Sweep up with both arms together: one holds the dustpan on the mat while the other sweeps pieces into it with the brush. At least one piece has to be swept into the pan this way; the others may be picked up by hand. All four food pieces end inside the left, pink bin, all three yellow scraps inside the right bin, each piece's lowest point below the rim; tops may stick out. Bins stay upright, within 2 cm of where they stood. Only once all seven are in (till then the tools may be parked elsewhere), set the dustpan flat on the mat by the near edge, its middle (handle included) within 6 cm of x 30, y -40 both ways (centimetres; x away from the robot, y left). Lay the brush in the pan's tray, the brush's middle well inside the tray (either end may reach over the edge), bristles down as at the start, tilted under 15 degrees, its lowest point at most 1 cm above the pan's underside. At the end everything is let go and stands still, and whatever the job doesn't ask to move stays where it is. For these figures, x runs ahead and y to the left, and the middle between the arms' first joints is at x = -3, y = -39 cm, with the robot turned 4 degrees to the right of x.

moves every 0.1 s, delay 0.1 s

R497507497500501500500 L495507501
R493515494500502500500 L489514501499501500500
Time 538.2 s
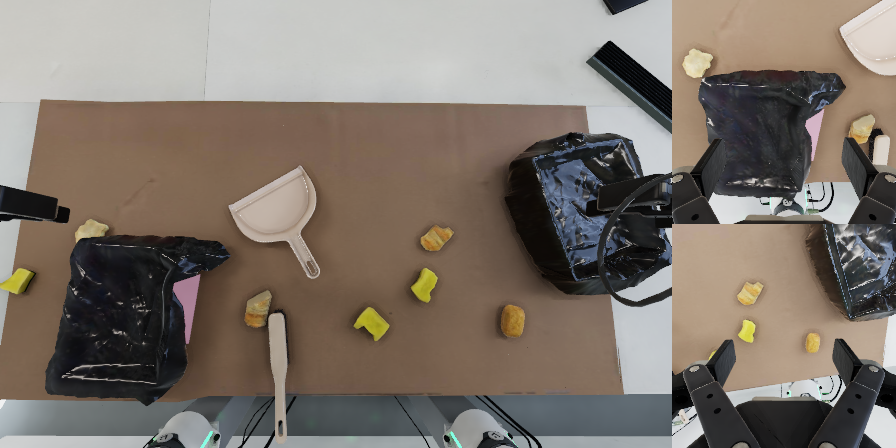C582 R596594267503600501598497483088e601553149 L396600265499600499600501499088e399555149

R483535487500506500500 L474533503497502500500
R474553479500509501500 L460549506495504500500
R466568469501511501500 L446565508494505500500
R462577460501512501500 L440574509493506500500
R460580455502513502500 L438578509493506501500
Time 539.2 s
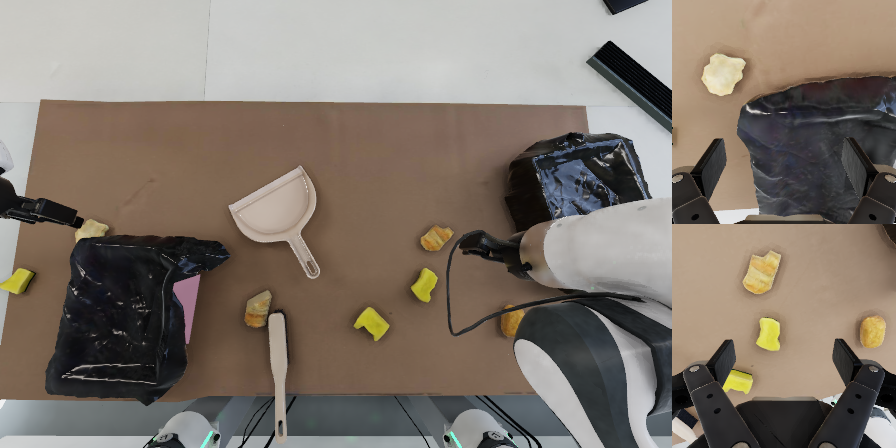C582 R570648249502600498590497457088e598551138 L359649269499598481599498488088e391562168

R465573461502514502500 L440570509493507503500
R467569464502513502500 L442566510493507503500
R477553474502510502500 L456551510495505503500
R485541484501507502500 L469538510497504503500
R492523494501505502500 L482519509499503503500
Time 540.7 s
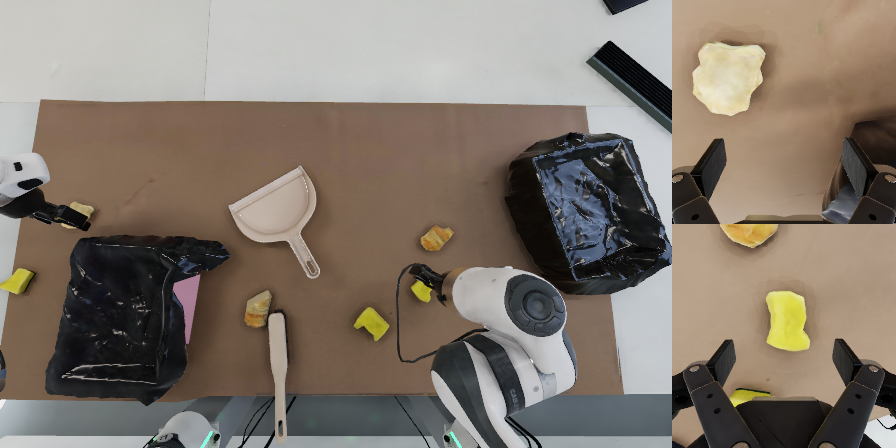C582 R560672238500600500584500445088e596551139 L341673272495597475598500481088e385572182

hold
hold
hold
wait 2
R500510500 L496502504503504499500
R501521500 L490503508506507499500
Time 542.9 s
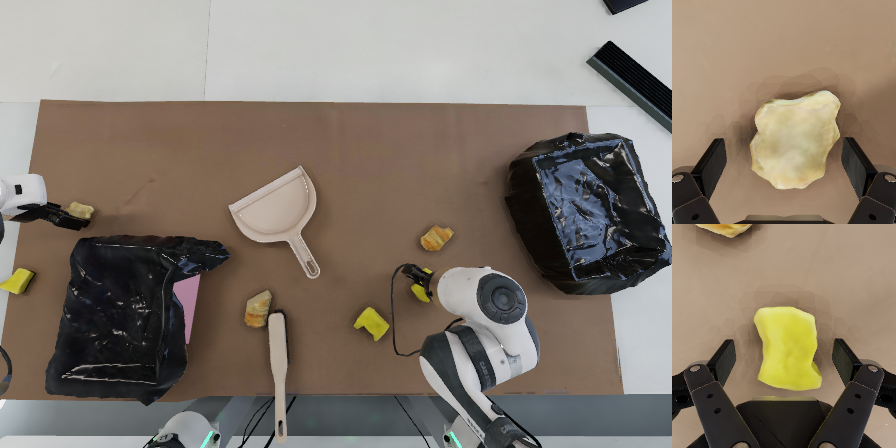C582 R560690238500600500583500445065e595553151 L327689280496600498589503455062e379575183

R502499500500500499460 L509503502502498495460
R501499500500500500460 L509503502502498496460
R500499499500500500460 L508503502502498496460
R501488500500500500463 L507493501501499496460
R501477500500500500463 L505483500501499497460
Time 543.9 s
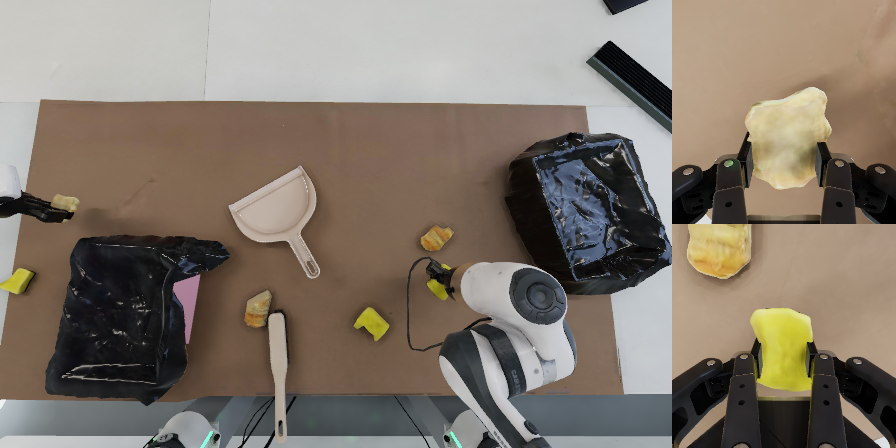C582 R574674242503600501579498439038e597552142 L331670281500600501590500456046e382569176

R586459522499510503490 L565445452498492500490
R584463523499509503490 L578471441497491501490
R582464525499509503490 L583488433497490502490
R582463526499509502490 L582496430497490503490
R584463528498509502490 L578498430498490504490
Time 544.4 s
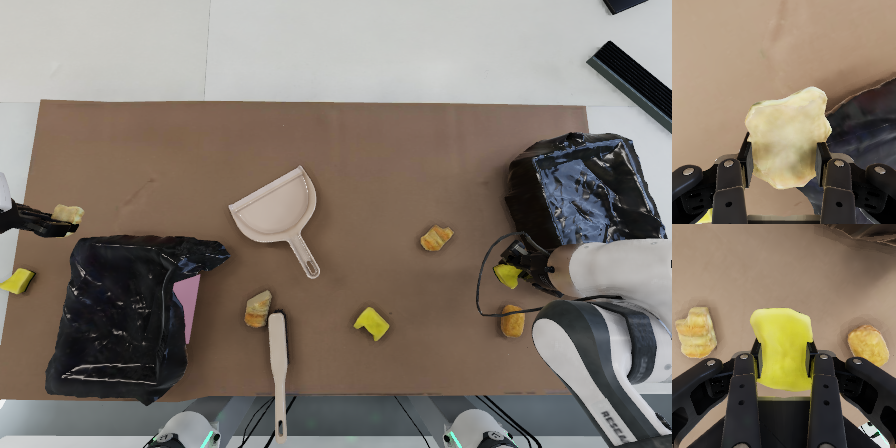C582 R609660250502600502568500426038e602551139 L359656267504600500593497463046e392558156

R585466530498508502490 L575497432499490504490
R586469533498508502490 L573496433500490505490
R581484533498507501490 L564501440501491505490
R575496532497506501490 L556507447501492505490
R555515527497504501490 L537518461501493504490
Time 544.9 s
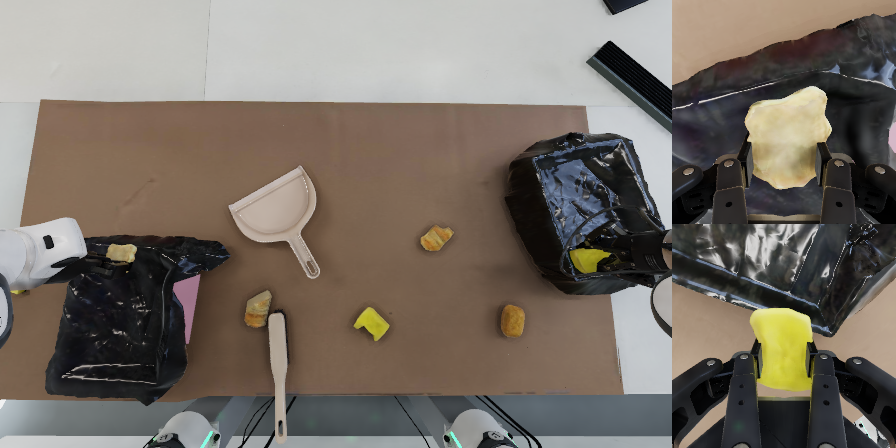C582 R644649259502600503555501416038e607552146 L390658245502600499596498471046e400553135

R539528523497502502490 L523527473501494503490
R522537518497500502490 L509529484501495502490
R512541516 L503528491501496501490
R505538514500498502490 L501518495501496501490
R502533511501497502490 L501509499500496501490
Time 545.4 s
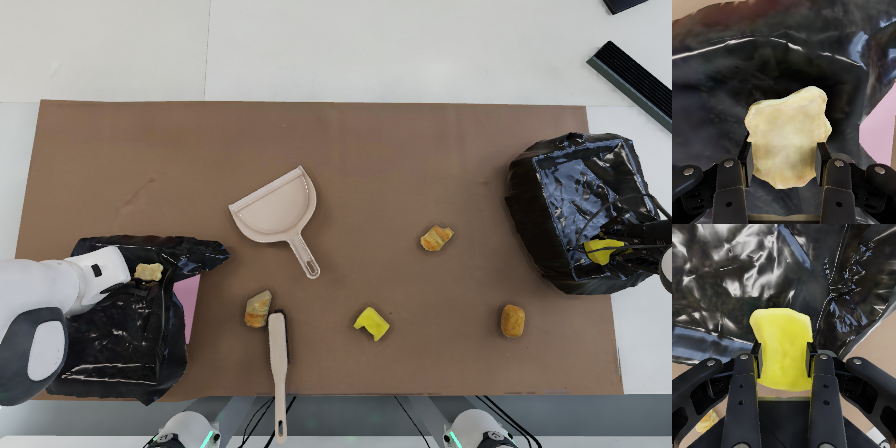C582 R653661262502600499552498414038e610555156 L394667239501600500596499473046e402553130

R500522508501497502490 L502503501500497501490
R499512505501497503490 L502500502500497501490
R498505504501497503490 L502500502500497501490
R498502504501497503490 L502500502500497501490
R497501504501498503490 L502500502
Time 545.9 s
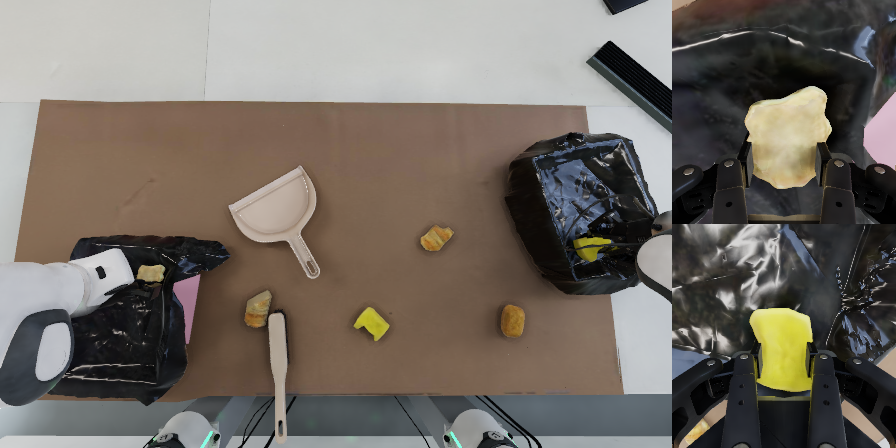C582 R653666263503600499552498415038e611556160 L394668239501600500597499475046e402553130

R497501504501498503490
R497501504501498503490 L498500502
R498501504 L498500501
R499501504 L498500501
R499501504 L498500501
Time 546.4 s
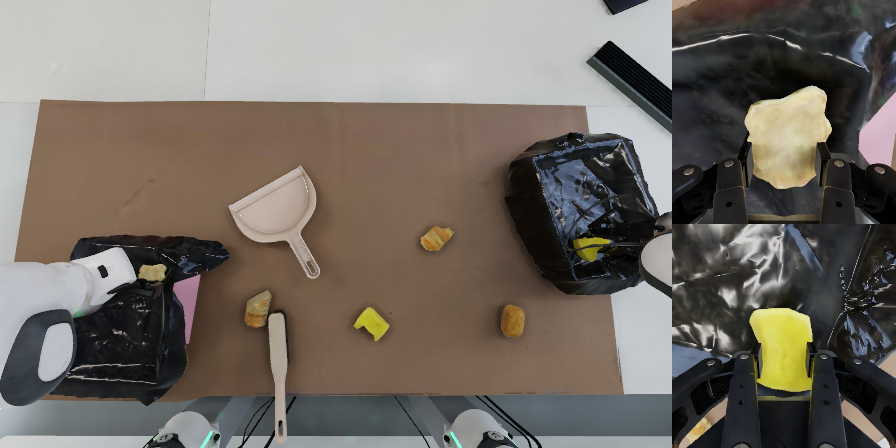C582 R653666263500600500554500416038e612556160 L395668239500600500597500476046e402553130

R499501504 L498500501
R499501503 L498500501
R500500503
hold
hold
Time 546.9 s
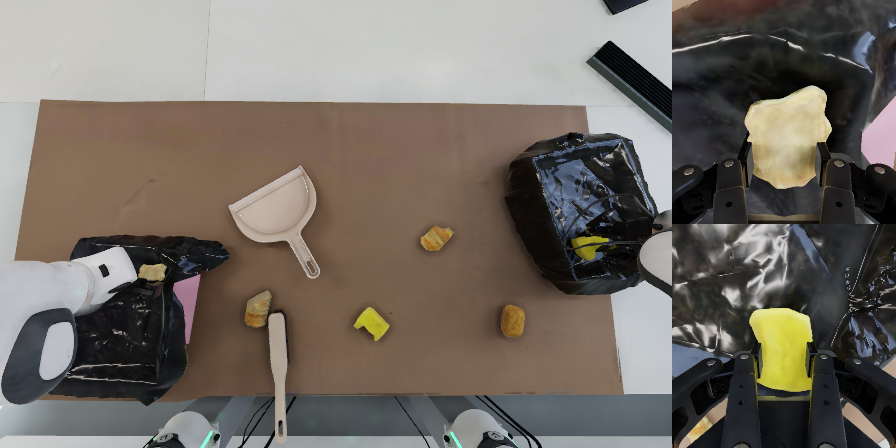C582 R652666264500600500554500416038e612557161 L394668239500600500597500476045e402553131

hold
hold
hold
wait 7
R499500499500500500518 L500499499500500500518
R499500499500500500518 L500499499500500500518
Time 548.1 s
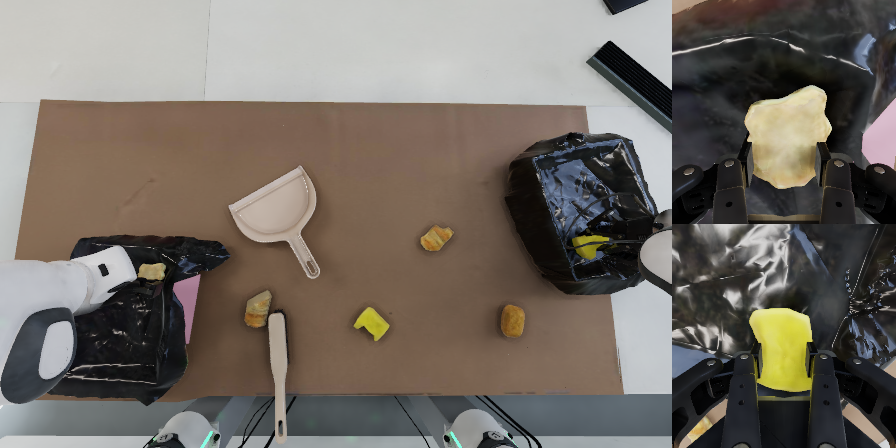C582 R653666264500600500554500416038e612557161 L394668240500600500597500476045e401553131

R499491498500500500518 L499491499500500500518
R499482498500500500513 L499484499500500500513
R488464494500496500532 L487471497500503500524
R477448490500491500531 L474461496500506500524
R452455479501480499531 L448467494500512500524
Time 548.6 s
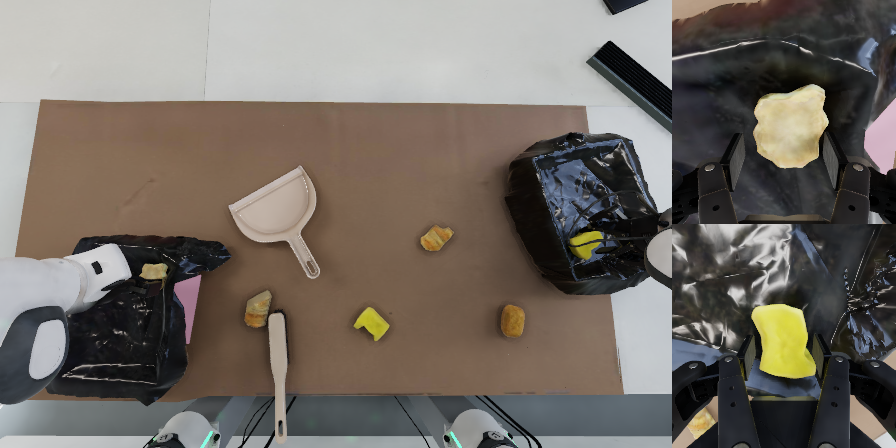C582 R651661265499600499556499417066e610556158 L392663241499600500597501475077e401553130

R432468468501471499521 L427478493500517499510
R417488459501465498509 L414491492500520499500
R412504451501462498500 L410499492499521499500
R413512447501461497500 L411503494499522499500
R417514448503461497500 L412505498498523499500
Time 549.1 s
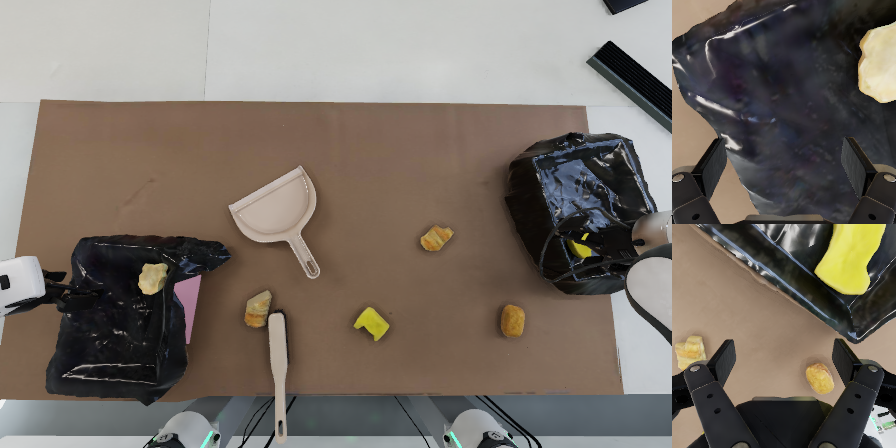C582 R620655256497600497584501446087e605552145 L360657237499600501589501455087e397553129

R419514450504461497500 L411507502498523500500
R420513451504460497500 L410508504498523500500
R420512452504460497500 L409508505498523500500
R420512454504461498500 L409508505499523500500
R420512455504461499500 L410509505499522499500
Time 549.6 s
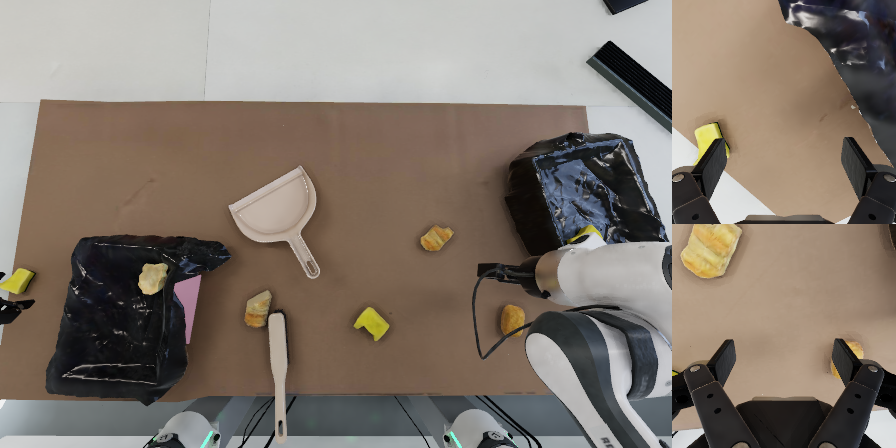C582 R586661241499600497600500493087e601551133 L325658235498600500574501433087e390554140

R420512456504461500500 L412510507499522498500
R420512457504461500500 L429526509500518497500
R420512458504461500500 L445541510500515496500
R420512460503461500500 L470545511501510496500
R421513461503461500500 L485542513502506497500
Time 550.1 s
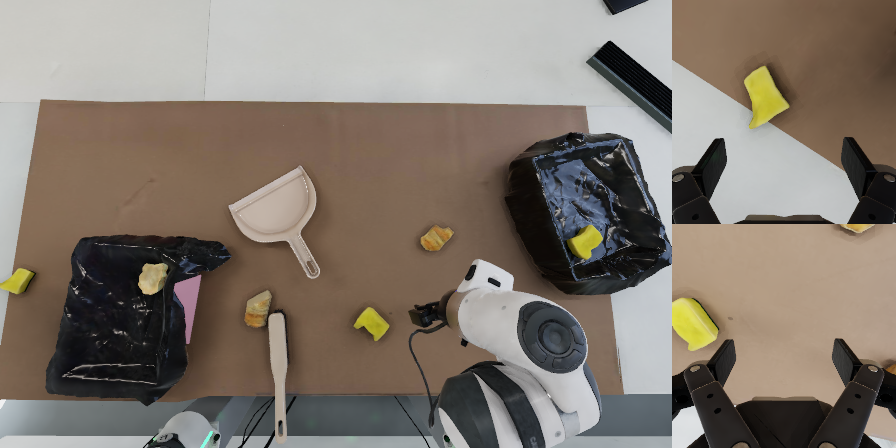C582 R548665224500600498589500547087e599551129 L298668233498600497558499419087e382558155

R426514466502464501500 L495527513503503498500
R430517470502466501500 L500513511504502498500
R450521482501476501500 L502503510504502498500
R467523492500484500500 L502500510505502498500
R485518501500491500500 L503500510505502498500
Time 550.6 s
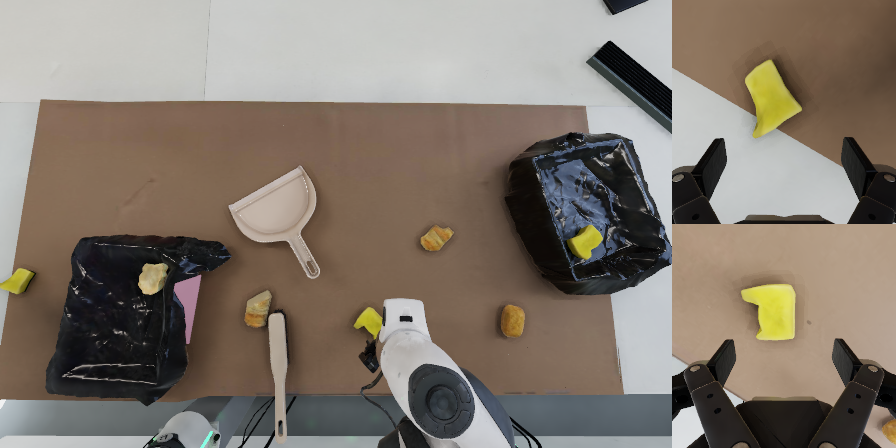C582 R527670213500600500569500572087e596551131 L296673234498600496558498418087e379561161

R494511506500495500500 L503501509504502497500
R498505507501496500500 L503501507504502498500
R500502506502497500500 L502502505502501499500
R501501506502498500500 L500502503
R501501505502498500500 L500502501
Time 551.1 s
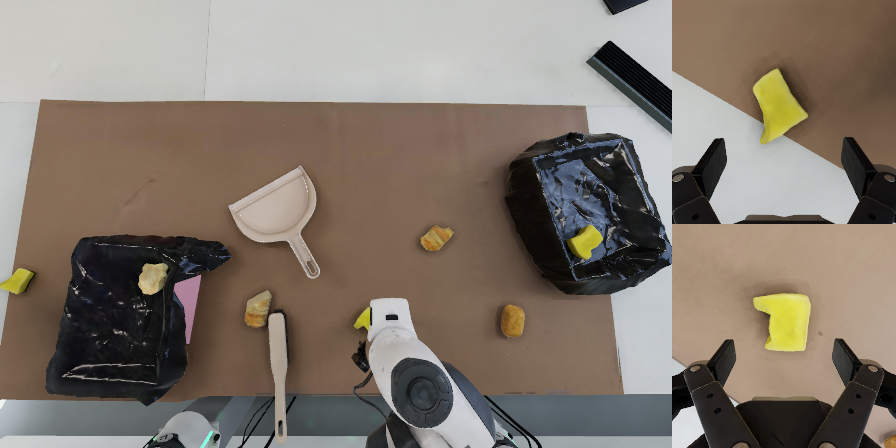C582 R525673213500600499567501574087e594551134 L297672236499600500556500417087e379561161

R502501505
R503502504
R503502503
R502502501
R501502500
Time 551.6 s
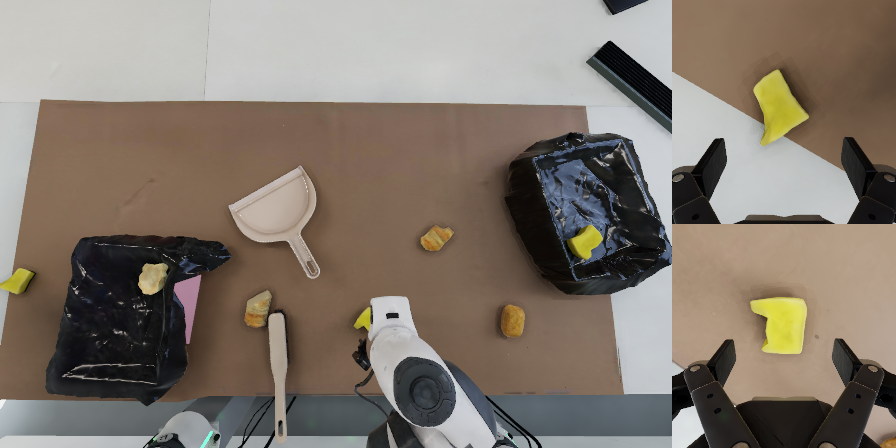C582 R526673214499600500566501575087e594551135 L297673236500600500556500417087e379561161

hold
hold
hold
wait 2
R501510499 L500510500
R501521499 L500521500
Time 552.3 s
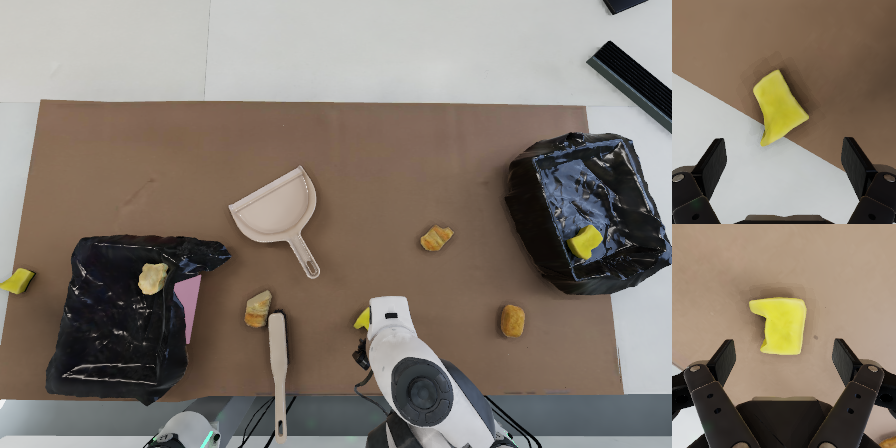C582 R526674214500600500565500576087e593551136 L297674236499600500556500417087e378562163

R502533499 L501532500
R502540498 L502541499
R501539498 L502540498
R500535499 L502536497
R499525499 L502525497
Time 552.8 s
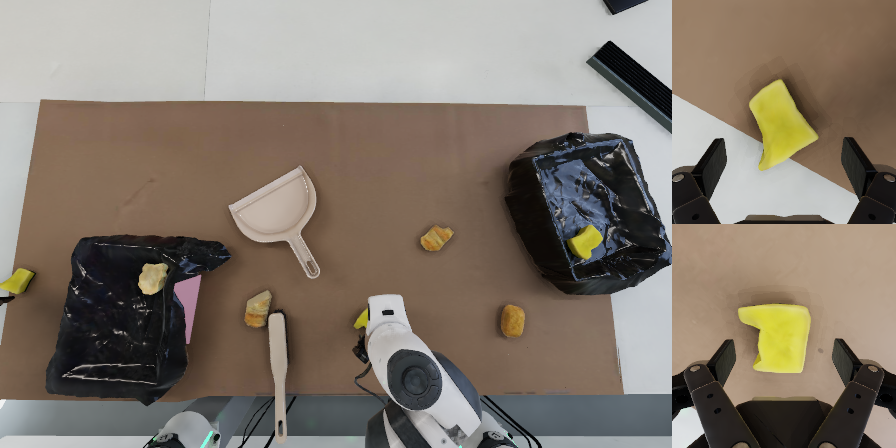C582 R526687214500600500565500576087e591552142 L297687237499600499556500417087e377564167

R499517499 L502516497
R500509499500502499460 L502507498501500499460
R500503500501501499460 L502502498501500499460
R500500500501501499460 L502500498501501499460
R500499500501502500460 L502499498501501499460
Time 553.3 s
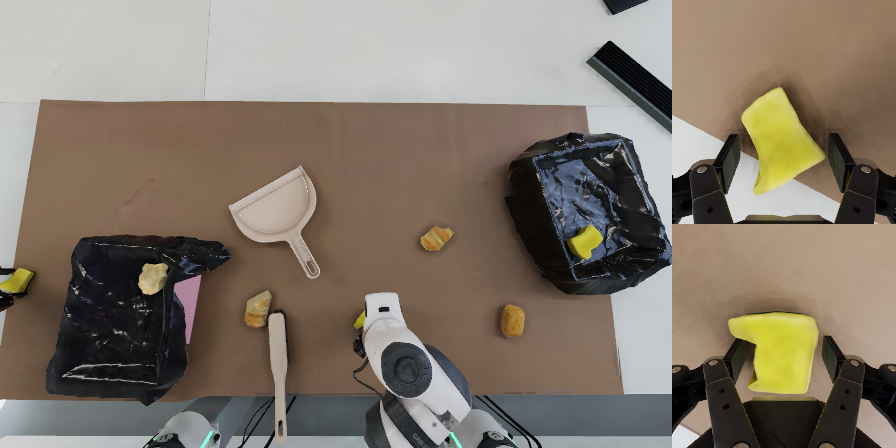C582 R526690214500600500564500577057e589553146 L297690237500600499556500417053e375566169

R500499500500502500460 L503499498501501500460
R501499500500502500460 L503499498500500500460
R501499499500502500460 L503499498500500500460
R501499499500501500460 L503499498500500500460
R501499499500501500460 L503499498500500500460
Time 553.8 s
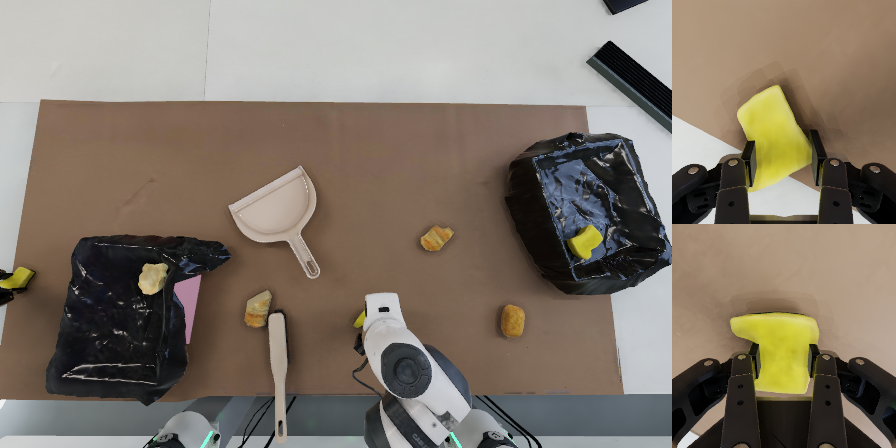C582 R526690214500600500565500576041e589553146 L297690237500600500556500417042e375566169

L503499498
L502498498
L502498498
L502497499
R501489499 L501484499
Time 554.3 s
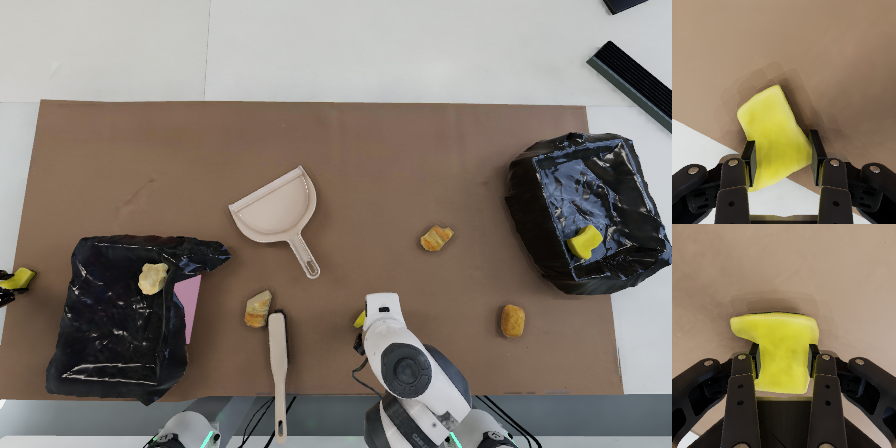C582 R526690214500600500566500575041e589553145 L297690236500600500556500417041e376565167

R502479500 L500471500
R513460508500502500490 L505442499
R525443517500503500490 L509418497
R545443532500507500490 L534410498
R561451544500508501490 L557412499497498500490
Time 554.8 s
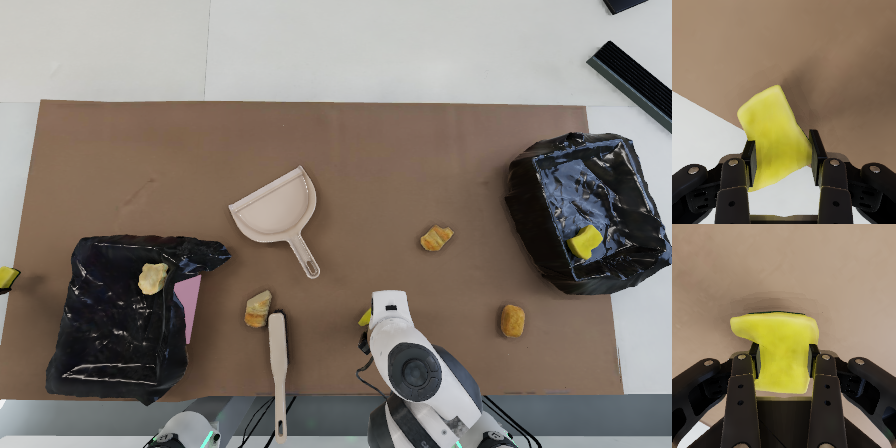C582 R534678221503600502570497571040e593552140 L302668238501600503555502416041e382560157

R571463550499509502490 L585440501497498501490
R574473552498510503490 L603468500497498501490
R573477553497510503490 L612490498497498501490
R571477554498509502490 L613501495496498501490
R570477556498509502490 L610502495497498502490
